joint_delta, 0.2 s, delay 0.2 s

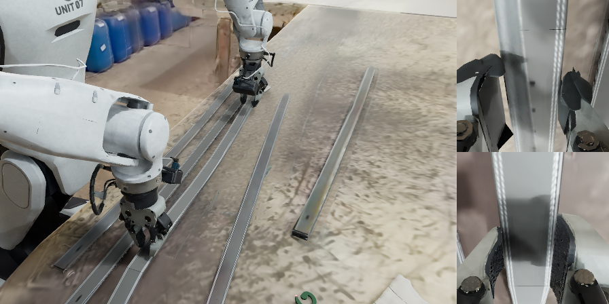R joints 13 -54 -33 -96 -20 -31 56, 400 -177 59, 1 1 -100, 99 10 1, 30. L joints -38 -62 108 -94 30 -18 16, 330 475 59, 0 0 -100, -100 -9 0, 31. Camera 759 -579 606, -36 75 -55, 90 43 0

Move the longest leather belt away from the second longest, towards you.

R452491513527465500491489 L548510480524493518494490
